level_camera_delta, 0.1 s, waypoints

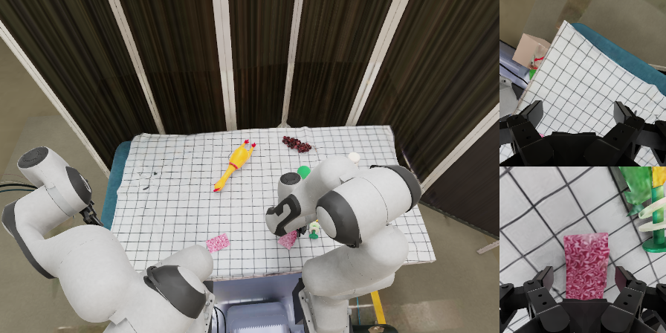R 160 1180 449, 8 98 -19, 86 -16 -48, 74. L -503 895 394, 0 100 0, -57 0 82, 85. Camera 1210, 0 84 54, 100 0 0

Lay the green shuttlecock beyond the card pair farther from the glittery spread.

R499498500500501500499 L500500500500500500501
